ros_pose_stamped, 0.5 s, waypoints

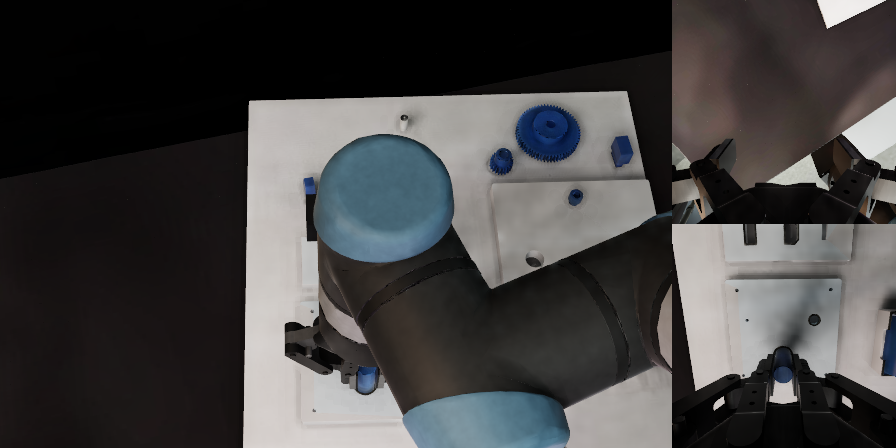R 423 -71 51, 0 0 -100, -29 -96 0, 15. L 323 246 308, -1 -2 -100, -66 -75 2, 85. Camera 186 35 789, 45 -15 -88, -32 -95 0
right_pose: {position: {x: 0.4234, y: -0.0713, z: 0.0510}, orientation: {x: -0.989, y: 0.146, z: 0.000, w: 0.002}}
right_gripper: {position: 0.0147}
left_pose: {position: {x: 0.3232, y: 0.2458, z: 0.3078}, orientation: {x: 0.935, y: -0.354, z: 0.000, w: 0.010}}
left_gripper: {position: 0.0850}

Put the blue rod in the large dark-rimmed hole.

right_pose: {position: {x: 0.4234, y: -0.0713, z: 0.0532}, orientation: {x: -0.989, y: 0.151, z: 0.001, w: -0.001}}
right_gripper: {position: 0.0297}
left_pose: {position: {x: 0.3232, y: 0.2457, z: 0.3079}, orientation: {x: 0.935, y: -0.354, z: 0.000, w: 0.010}}
